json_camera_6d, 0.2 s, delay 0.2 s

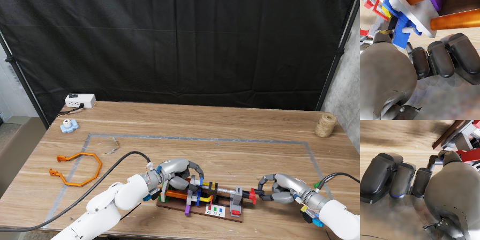R 285 257 868, -50 58 65, -21 65 -73, 15, tips -68 -151 228, -67 -173 228, -31 -138 134, -12 -143 127, 7 -146 125. L 70 221 855, 68 64 37, 21 -65 73, 28, tips -52 153 219, -53 192 221, -18 147 127, 0 152 117, 17 159 112. Camera 836, 1 -75 -66
{"right": {"position": [0.285, 0.257, 0.868], "rotation": [0.843, 0.500, 0.200, -0.210, 0.646, -0.734], "gripper": 0.015, "thumb": [-0.068, -0.151, 0.228], "index": [-0.067, -0.173, 0.228], "middle": [-0.031, -0.138, 0.134], "ring": [-0.012, -0.143, 0.127], "little": [0.007, -0.146, 0.125]}, "left": {"position": [0.070, 0.221, 0.855], "rotation": [-0.706, 0.419, 0.571, 0.210, -0.646, 0.734], "gripper": 0.028, "thumb": [-0.052, 0.153, 0.219], "index": [-0.053, 0.192, 0.221], "middle": [-0.018, 0.147, 0.127], "ring": [0.000, 0.152, 0.117], "little": [0.017, 0.159, 0.112]}}

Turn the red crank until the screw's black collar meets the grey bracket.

{"right": {"position": [0.278, 0.274, 0.869], "rotation": [0.840, 0.502, 0.205, -0.206, 0.645, -0.736], "gripper": 0.000, "thumb": [-0.068, -0.151, 0.228], "index": [-0.067, -0.173, 0.228], "middle": [-0.031, -0.138, 0.134], "ring": [-0.012, -0.143, 0.127], "little": [0.007, -0.146, 0.125]}, "left": {"position": [0.069, 0.221, 0.856], "rotation": [-0.706, 0.419, 0.570, 0.209, -0.646, 0.734], "gripper": 0.015, "thumb": [-0.052, 0.152, 0.220], "index": [-0.053, 0.192, 0.221], "middle": [-0.018, 0.147, 0.127], "ring": [0.000, 0.153, 0.117], "little": [0.017, 0.159, 0.112]}}
